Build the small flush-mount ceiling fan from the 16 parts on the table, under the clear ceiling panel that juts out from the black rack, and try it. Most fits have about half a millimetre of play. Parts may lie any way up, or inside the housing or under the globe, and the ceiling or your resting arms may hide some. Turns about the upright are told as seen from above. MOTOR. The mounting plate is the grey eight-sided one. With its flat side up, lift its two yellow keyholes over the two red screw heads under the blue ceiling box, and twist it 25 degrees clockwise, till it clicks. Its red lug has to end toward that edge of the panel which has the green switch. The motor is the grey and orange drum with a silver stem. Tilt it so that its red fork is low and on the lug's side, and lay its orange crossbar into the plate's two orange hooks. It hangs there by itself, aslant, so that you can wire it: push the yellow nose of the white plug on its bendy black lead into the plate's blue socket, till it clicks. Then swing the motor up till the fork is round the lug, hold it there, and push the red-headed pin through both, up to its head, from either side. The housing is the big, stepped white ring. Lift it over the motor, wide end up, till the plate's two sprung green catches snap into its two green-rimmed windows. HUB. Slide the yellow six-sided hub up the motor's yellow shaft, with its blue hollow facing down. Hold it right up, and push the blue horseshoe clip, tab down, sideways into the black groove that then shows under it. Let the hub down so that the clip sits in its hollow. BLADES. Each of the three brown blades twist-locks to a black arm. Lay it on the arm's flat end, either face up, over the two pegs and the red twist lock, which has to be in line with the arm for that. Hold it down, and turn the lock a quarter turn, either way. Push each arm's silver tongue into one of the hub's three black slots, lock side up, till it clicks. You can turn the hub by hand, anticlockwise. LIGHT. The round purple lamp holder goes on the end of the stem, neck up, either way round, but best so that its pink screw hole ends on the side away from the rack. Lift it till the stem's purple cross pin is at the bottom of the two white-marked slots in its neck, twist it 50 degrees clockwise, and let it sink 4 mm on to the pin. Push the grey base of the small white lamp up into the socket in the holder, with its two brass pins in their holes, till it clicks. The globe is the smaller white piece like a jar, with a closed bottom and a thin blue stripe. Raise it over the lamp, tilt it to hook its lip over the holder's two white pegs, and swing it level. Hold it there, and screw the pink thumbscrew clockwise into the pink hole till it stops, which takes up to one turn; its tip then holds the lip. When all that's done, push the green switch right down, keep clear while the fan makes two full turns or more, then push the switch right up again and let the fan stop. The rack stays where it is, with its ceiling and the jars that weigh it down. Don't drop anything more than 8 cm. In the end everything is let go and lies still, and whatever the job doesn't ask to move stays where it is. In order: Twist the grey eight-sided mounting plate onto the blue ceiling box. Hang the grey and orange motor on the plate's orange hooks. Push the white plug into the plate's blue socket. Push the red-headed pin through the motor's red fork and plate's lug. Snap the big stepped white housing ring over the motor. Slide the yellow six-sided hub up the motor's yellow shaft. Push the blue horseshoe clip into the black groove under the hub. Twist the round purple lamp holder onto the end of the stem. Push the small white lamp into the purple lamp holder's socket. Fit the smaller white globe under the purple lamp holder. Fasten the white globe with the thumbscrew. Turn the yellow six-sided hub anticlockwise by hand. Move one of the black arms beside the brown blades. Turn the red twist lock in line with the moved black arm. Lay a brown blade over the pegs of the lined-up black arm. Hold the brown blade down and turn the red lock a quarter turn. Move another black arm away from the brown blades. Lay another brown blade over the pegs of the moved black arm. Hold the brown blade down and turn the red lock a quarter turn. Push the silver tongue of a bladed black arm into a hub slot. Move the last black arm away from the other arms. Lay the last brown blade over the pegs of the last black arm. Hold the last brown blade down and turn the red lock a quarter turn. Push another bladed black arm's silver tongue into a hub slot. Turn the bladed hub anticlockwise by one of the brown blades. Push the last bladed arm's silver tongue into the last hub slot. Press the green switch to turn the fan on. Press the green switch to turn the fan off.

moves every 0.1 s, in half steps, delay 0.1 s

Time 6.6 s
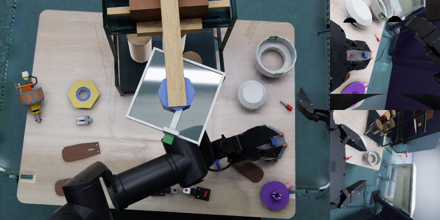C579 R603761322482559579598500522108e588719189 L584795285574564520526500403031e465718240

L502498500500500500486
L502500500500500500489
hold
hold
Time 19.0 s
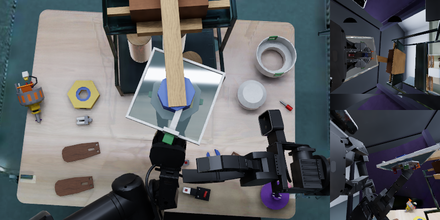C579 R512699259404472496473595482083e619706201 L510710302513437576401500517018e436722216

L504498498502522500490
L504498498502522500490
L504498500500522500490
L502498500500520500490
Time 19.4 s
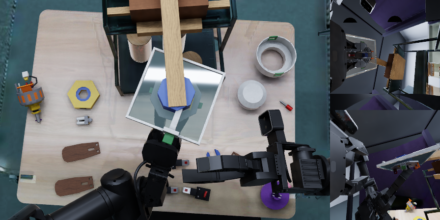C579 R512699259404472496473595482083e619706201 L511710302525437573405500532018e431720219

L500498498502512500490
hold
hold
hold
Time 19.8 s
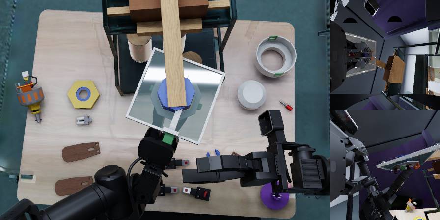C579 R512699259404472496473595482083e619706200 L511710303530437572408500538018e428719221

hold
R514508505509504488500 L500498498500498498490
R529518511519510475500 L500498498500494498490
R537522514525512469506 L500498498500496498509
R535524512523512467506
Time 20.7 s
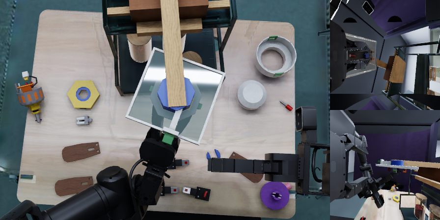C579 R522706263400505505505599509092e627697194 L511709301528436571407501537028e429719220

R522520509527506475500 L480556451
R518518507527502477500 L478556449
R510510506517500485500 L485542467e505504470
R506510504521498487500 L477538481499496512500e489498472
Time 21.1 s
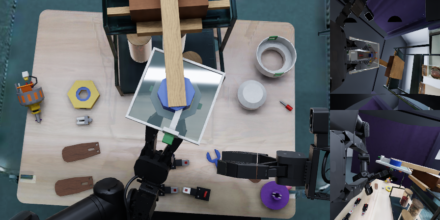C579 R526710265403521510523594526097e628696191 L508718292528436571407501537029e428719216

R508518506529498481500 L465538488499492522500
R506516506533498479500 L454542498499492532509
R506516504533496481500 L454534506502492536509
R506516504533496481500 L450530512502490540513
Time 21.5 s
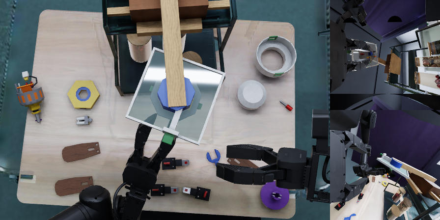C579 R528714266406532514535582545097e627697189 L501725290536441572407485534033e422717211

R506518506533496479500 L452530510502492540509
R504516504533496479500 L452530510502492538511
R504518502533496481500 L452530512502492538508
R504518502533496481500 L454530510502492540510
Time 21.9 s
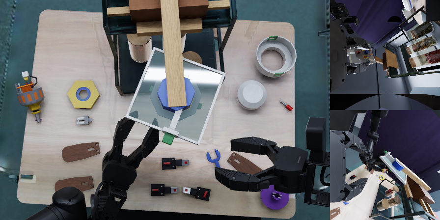C579 R530719268412543521545562564097e624698185 L492731292547451574413459528046e411710209

R504518500533496479500 L454530510502492540507
R500520496531494481500 L454530510502492538510e465466480
R498522494531492481500 L454530510502492538508e467466479
R496524492531490483500 L450530512502490540511
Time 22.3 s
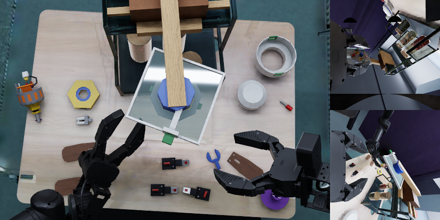C579 R531722270418549530551536578097e625695179 L484737294555465576427436523057e402703207

R492522490529488483500 L452530510502492540508
R489526488529488485500e532456495 L454528510502492538510
R488524493531486485500e530458501 L452530510502492538507
R489532488527484485500 L452530510502492540510
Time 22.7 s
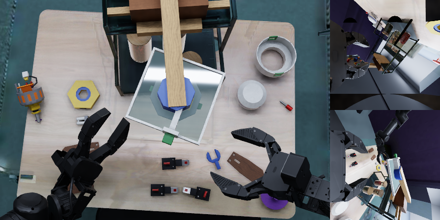C579 R530725271422551537547509588097e630687176 L475743297558479579446418518068e396695206

R490528492529486485500 L452530510502492540508
R492528494531486485500 L454528510502492538511
R490526494529486485500 L454530510502492538508
R492528496529486485500 L454530508502492538510
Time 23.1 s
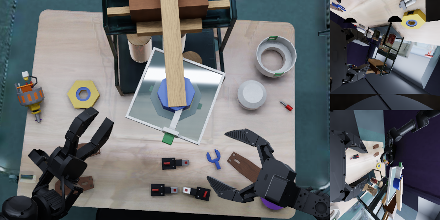C579 R529730271424550541538482591097e634682178 L466749299557495582471405514079e392689206

R490524498531486485500 L452530508502492540507
R492528498531486485500 L452530510502492540510e493486488
R492524498533486485500 L452528510502492538508e495492488
R494526500533486485500 L450528510502492538507
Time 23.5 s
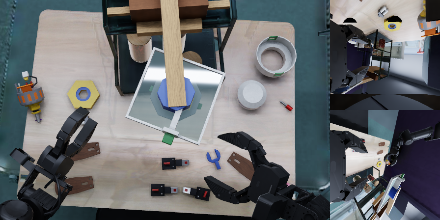C579 R527734271425548546525457587097e636681182 L457755301552509585498401512089e389685205

R492524500531486485500 L452530510502492538500
R492526502531486485500 L452530512504492538500
R490522502533484487500 L454532508502492538500
R490524504531484487500 L450534508500492538500
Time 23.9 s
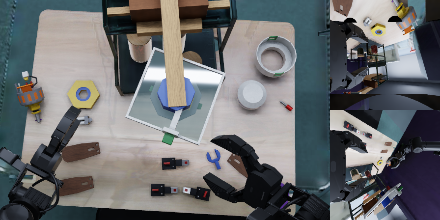C579 R525738271425545549510435575097e636683184 L447761303544521588524404510094e389684205

R490524506532484489500 L450532508502492538500
R490524506532482491500 L450534508502492540500
R490528506532480491500 L450534508502490540500
R488526509532480491500 L448532510502490538500
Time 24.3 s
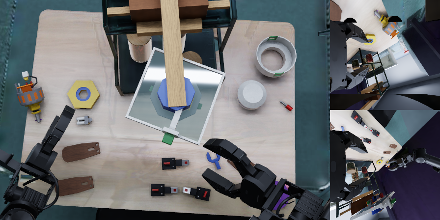C579 R523743271422539549495419558097e635686188 L438767305532530590550414511094e390686204

R488526511530478493500 L450534510502492538500
R488526511530476493500 L448534510502492538500e518528489
R489526513532476493500 L448532508502490538500e522530489
R487524513532478493500 L444532508502490540500
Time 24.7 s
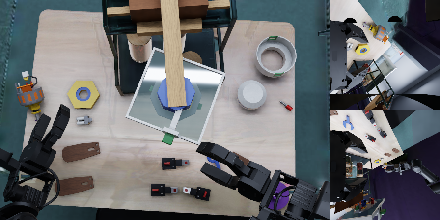C579 R520748272416534543482409536097e632691193 L430773308518535592571430513094e393691203

R487524513530478493500 L446532510502490540500
R486524511530476493500 L446532510502490538500
R487524513530476493500 L448532508502492538500
R487524513530476493500 L446532508502492540500
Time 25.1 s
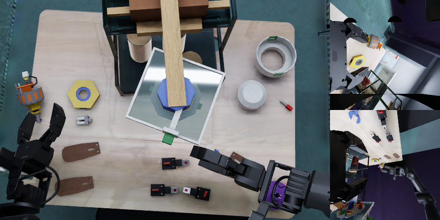C579 R517753273411530535472405511097e629696200 L420778310502537593586452517094e398697203

R485524513532476493500 L446532508502490540500
R487524513530476495500 L448532510502490540500
R484524511526474495500 L448532510502492540500
R487526515522472493500 L464520506501494522500
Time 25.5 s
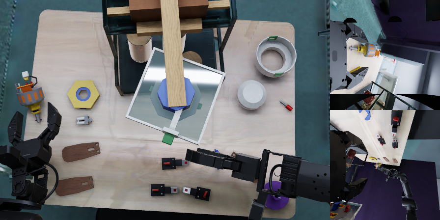C579 R515758274407528524468406485097e625700208 L411784312487533593595478521094e403703205

R487524517522470493500 L482508501500496506500
R489526521520466491500 L494502498
R489528519518464491500 L496502498
R489522523516468493500 L496502498
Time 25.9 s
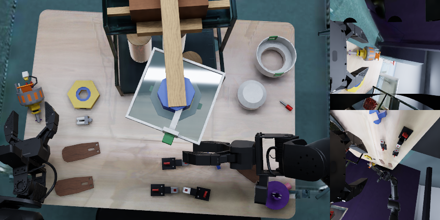C579 R513764276405531506469412465097e620702220 L408785312483532593596483523094e405706206

R491520516512474493500 L496502498
R491516512510478496500 L496502498
R494510508506488498500 L496502498
R494508506504490498500 L496502498
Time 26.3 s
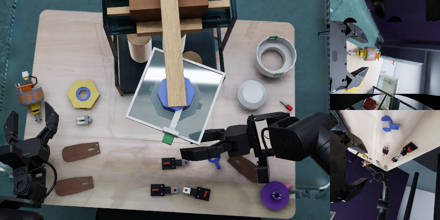C579 R512768279407535492473416452097e614702231 L408785312483532593596484523094e405706206

R496510504504488498500
R494508506506488498500
R494508506504490498500
R494508504504490498500
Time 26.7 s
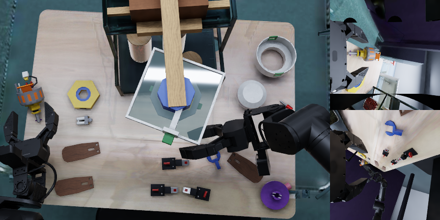C579 R511770279408537486475419448097e612702236 L408786312483532593596484523094e405706206

R494508504504488498500
R496506504504492498500
R496502504
hold
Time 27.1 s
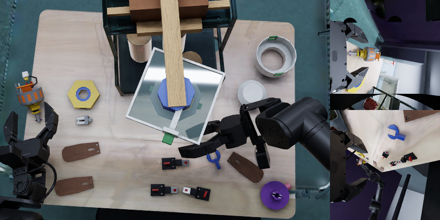C579 R511772280410539481477420444097e609701239 L408786312483532593596484523094e406706207

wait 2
L497512514502502502500
L493522526504504504500
L489520530506504506500
L489510519
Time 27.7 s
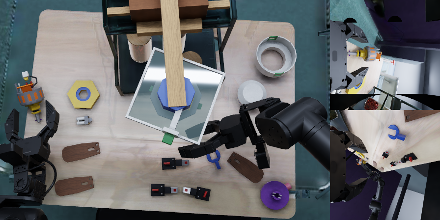C579 R511772280410539481477420444097e609701239 L407789315485530594597484520094e409709208

L491506516
L495506518
L497508520502500502500
L497508514
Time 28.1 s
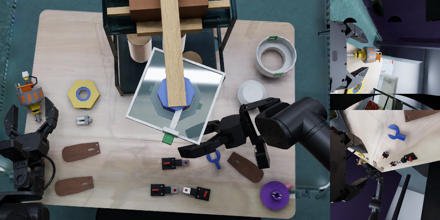C579 R511772280410539481477420444097e609701239 L406790318485529595597486520094e414712211

L495504512
L494500508
L498502510500502500495
L500504510500502500495
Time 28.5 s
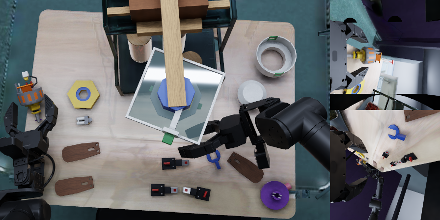C579 R511772280410539481477420444097e609701239 L405791320485528595597486519094e416714213

L499502514500500500495
L499502512
L498500508500500500484
L498500502500500500484
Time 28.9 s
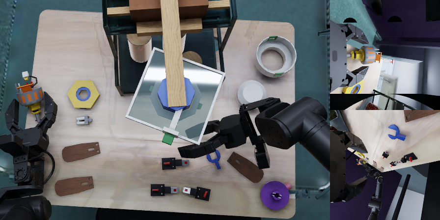C579 R511772280410539481477420444097e609701239 L405792322485528595597486519088e417714214

L500500502500500500487
L500500502500500500495
hold
hold
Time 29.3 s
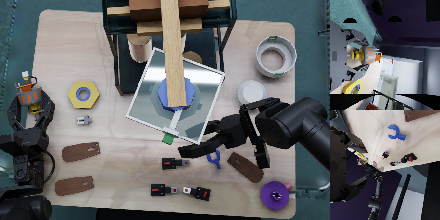C579 R511772280410539481477420444097e609701239 L405792322485528595597486519074e417714214

hold
L500500502500500500484
L500500502500500500484
L500500500500500500487
L500500500500500500487
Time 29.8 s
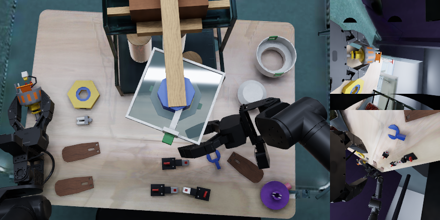C579 R511772280410539481477420444097e609701239 L405792322485528595597486519072e416714214

L500500500500500500487
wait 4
L502474500
L502448500
L520446495502514506490
L542466488504524510490
L553486480505528516490
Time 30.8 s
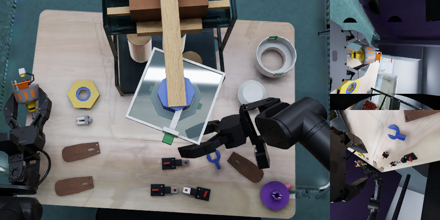C579 R511772280410539481477420444097e609701239 L407784321489527596598489514072e409709212

L553490480507532518490
L551494478507534520490
L549494480507534520490
L553496480507534520490
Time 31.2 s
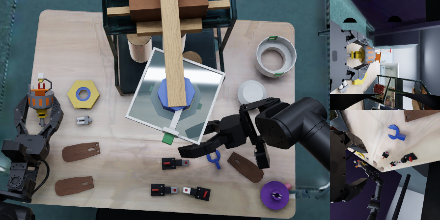C579 R511772280410539481477420444097e609701239 L418783317508523597600502491072e408708211

L551494480507532520490
L553494480507532520490
L551494480507534520490
L547492482507534520490
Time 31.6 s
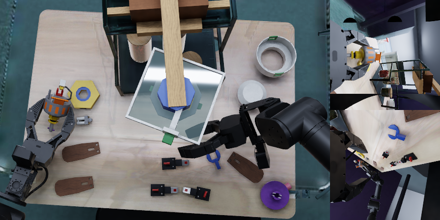C579 R511772280410539481477420444097e609701239 L430782312529521593593516468072e408708213

L547492482507534520490
L549492482507534520490e492492508
L551492482507534518490e490490508
L545488484509530518490
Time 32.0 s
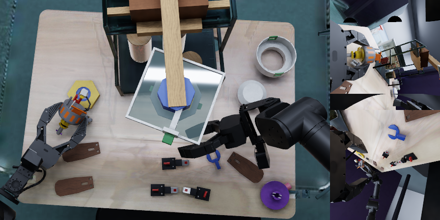C579 R511772280410539481477420444097e609701239 L441782307549523584579530446072e407707216

L549488484509532518490
L551490484507534518490
L553490484507534518490
L553488482509534518490
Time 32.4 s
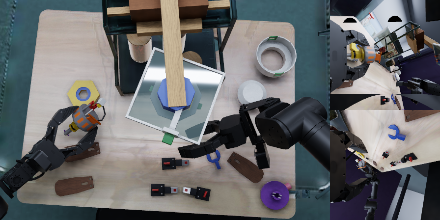C579 R511772280410539481477420444097e609701239 L451782302564528572559542431072e404703219

L555488482509534518490
L555488482507534518490
L557488481507534518490
L557488479507534518490
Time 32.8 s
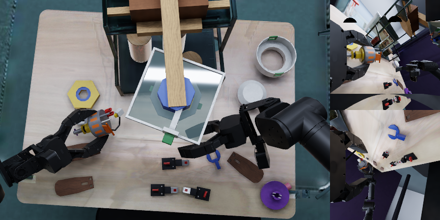C579 R511772280410539481477420444097e609701239 L462781298575535556534552422072e400698223

L557488479507534518490
L557486481509534516490
L559486479509534516490e496492510
L557488479507534518490
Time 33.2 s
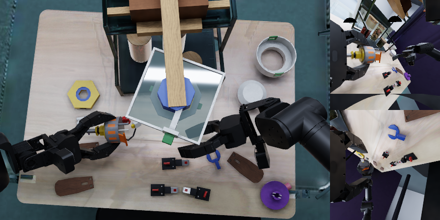C579 R511772280410539481477420444097e609701239 L473781293581544538507558419072e398695226

L555484484507534518490
L557484483509534516490
L557486481509534516490
L559490477507534516490
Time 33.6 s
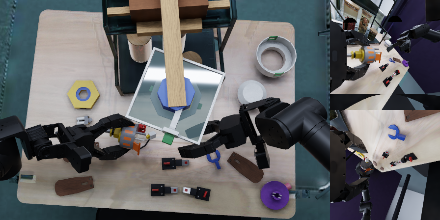C579 R511772280410539481477420444097e609701239 L483781288581554520479561423072e398694229

L563488479507534516490
L561488479509536516490
L561486479509536516490
L557488483507532516490
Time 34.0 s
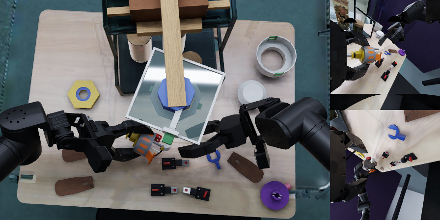C579 R511772280410539481477420444097e609701239 L493780283576565503453559435072e401695234

L549488484507526512490
L539490486504522510490
L524494491502512506490
L522494495502510502490
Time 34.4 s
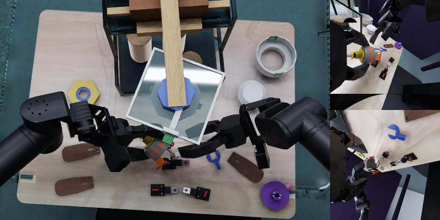C579 R511772280410539481477420444097e609701239 L501779280569572493437555446072e405697239

L518498491502512504490
L522496491502512504490
L518496493502508504490
L516494493502508504490
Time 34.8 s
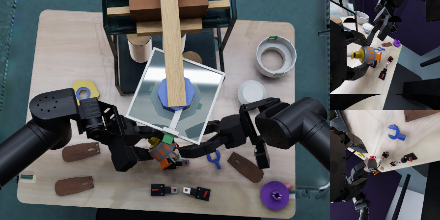C579 R511772280410539481477420444097e609701239 L504779279566574489432554451072e408698241

L514494493502508502490
L516494495502508502490
L514496493502508502490
L512496493502506502490
